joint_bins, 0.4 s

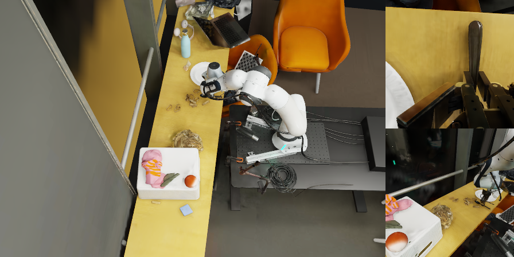R joints 0 40 -33 -118 39 147 -60, 466 -329 28, -3 1 -100, 2 100 1, 11. Camera 509 979 2082, 3 -45 -89, -100 -7 -1

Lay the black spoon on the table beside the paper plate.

127 128 128 129 127 126 127 0
